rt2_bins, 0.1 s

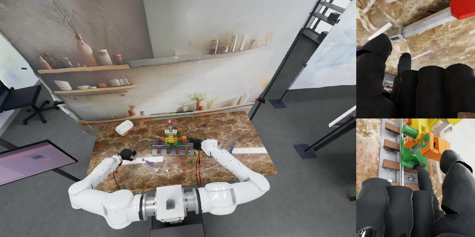R 445 -158 260, 77 64 -2, -4 9 100, 28, tips 8 -124 207, 15 -162 192, -24 -127 100, -12 -128 91, 9 -120 81. L 454 334 38, -9 -41 -91, 98 -20 -1, 24, tips -22 127 202, -12 153 193, -28 125 101, -16 123 93, 2 118 87. Camera -116 -40 1262, 62 -4 -79, -9 -100 -2

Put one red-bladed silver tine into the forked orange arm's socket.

0 128 128 128 128 128 128 173 128 128 128 128 128 128 128 128 128 128 128 128 128 128 128 128 126 125 128 128 128 187 128 128 128 128 128 128 128 128 128 128 128 128 128 128 128
